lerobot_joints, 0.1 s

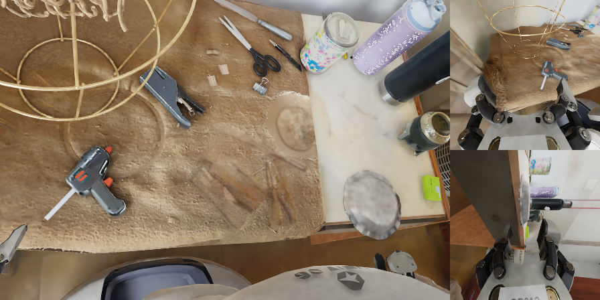R joints 15 62 -79 -97 -142 57 -10, 142 -398 17, 100 3 -7, 7 -3 100, 52. L joints 155 -83 -120 -130 68 -36 4, 251 339 154, 92 -28 -27, -29 -96 1, 126. Camera 148 188 719, 30 -32 -90, -10 -95 30
{"right_j1.pos": 15.4, "right_j2.pos": 61.6, "right_j3.pos": -78.6, "right_j4.pos": -97.2, "right_j5.pos": -142.3, "right_j6.pos": 57.0, "right_j7.pos": -9.7, "right_grip.pos": 41, "left_j1.pos": 154.6, "left_j2.pos": -83.0, "left_j3.pos": -120.5, "left_j4.pos": -129.8, "left_j5.pos": 68.1, "left_j6.pos": -35.5, "left_j7.pos": 4.4, "left_grip.pos": 100}

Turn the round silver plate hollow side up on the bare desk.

{"right_j1.pos": 19.6, "right_j2.pos": 64.6, "right_j3.pos": -77.7, "right_j4.pos": -94.3, "right_j5.pos": -142.6, "right_j6.pos": 57.1, "right_j7.pos": -12.5, "right_grip.pos": 40, "left_j1.pos": 154.6, "left_j2.pos": -83.0, "left_j3.pos": -120.5, "left_j4.pos": -129.8, "left_j5.pos": 68.1, "left_j6.pos": -35.5, "left_j7.pos": 4.4, "left_grip.pos": 100}
